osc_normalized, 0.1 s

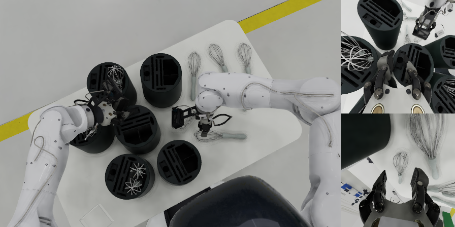R 344 -159 90, -31 15 -94, 85 -39 -34, 68. L 494 65 236, 0 -79 -61, -97 -16 21, 21. Camera 225 34 1227, 19 -9 -98, -42 -91 0

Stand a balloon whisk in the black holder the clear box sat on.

[0.000, 0.000, 0.000, 0.000, 0.000, 0.000, -0.13, 0.000, 0.000, 0.000, 0.000, 0.000, 0.000, 0.64]
